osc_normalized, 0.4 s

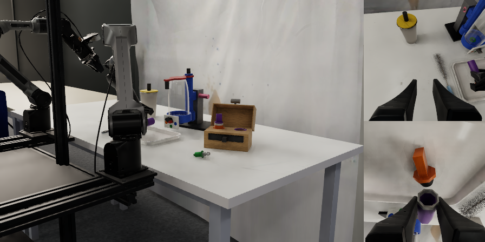R 298 58 48, 53 12 -84, -22 98 1, 28. L 245 278 248, 67 -4 -74, -9 -100 -3, 25. Camera -523 -1103 349, 65 73 -20, 75 -66 0

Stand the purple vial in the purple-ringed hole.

[-0.002, -0.001, 0.004, 0.000, 0.000, 0.000, 1.00, 0.000, 0.000, 0.000, 0.000, 0.000, 0.000, 0.48]
